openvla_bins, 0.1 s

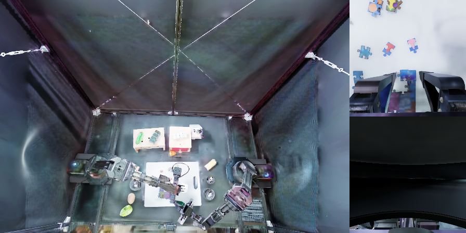R -1 533 1112, -78 -35 53, -57 73 -37, 0. L -1 452 1144, 0 31 95, 99 14 -5, 36. Camera 1252, 4 -44 -90

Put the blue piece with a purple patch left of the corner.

128 128 128 128 128 128 0 128 128 128 128 128 128 150
